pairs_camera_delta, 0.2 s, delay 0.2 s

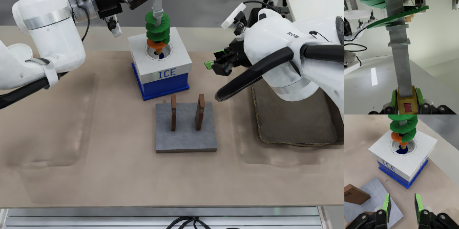R 119 -154 824, -59 0 80, 57 -70 42, 42. L -41 -342 731, 94 -33 9, -33 -82 46, 31. Camera 858, 2 -51 -86

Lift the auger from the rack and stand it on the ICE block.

R: position x=+0 y=+0 z=+0 | L: position x=-1 y=+6 z=+10 rotation rx=+0.2 ry=+0.3 rz=+0.0 grip=-31
